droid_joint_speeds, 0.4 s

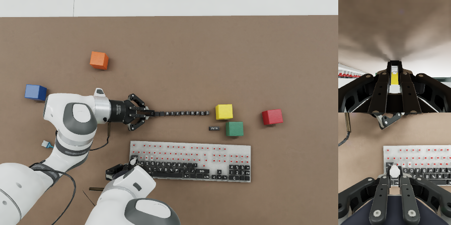R joints 41 13 19 -109 -28 127 80, 379 119 134, 33 -2 -94, -6 -100 0, 15. L joints -7 24 -16 -118 -73 132 -49, 548 76 17, 0 -82 -57, 100 0 -1, 13. Camera 457 4 867, 11 0 -99, -1 -100 0

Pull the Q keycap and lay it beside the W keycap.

[0.04, 0.01, -0.03, 0.01, 0.00, 0.00, 0.00, 1.00, 0.01, 0.00, -0.01, 0.00, 0.00, 0.00, 0.00, 1.00]
